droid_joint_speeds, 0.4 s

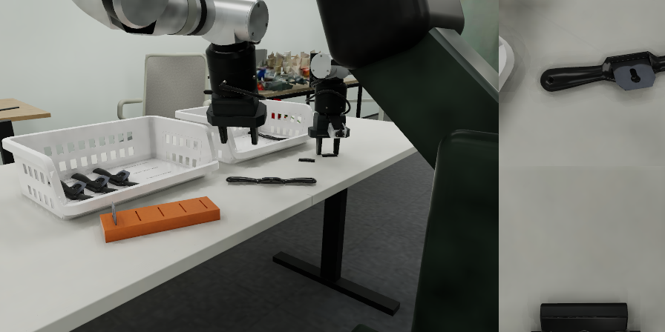R joints -4 -21 -2 -98 -20 81 135, 205 -315 12, 0 0 -100, 67 75 0, 39. L joints -24 52 -61 -134 16 69 69, 165 90 127, 20 -32 -93, -84 -54 0, 52. Camera -387 640 307, 66 -69 -30, -73 -69 0

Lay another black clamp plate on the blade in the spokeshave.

[0.01, 0.00, -0.01, -0.02, 0.00, 0.01, 0.01, 0.61, 0.00, 0.00, 0.00, 0.00, 0.00, 0.00, 0.00, 0.41]
